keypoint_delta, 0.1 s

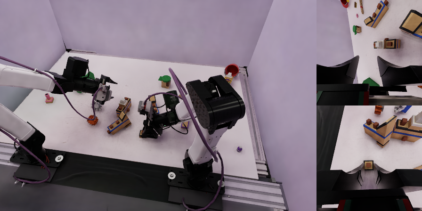R -60 704 538, -87 48 9, 10 -1 100, 31. L -197 604 695, 83 48 27, -25 76 -60, 61. Camera 727, 0 71 70, 100 0 0

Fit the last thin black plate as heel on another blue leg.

R500500500501500511499500489 L507483492510484538511451495
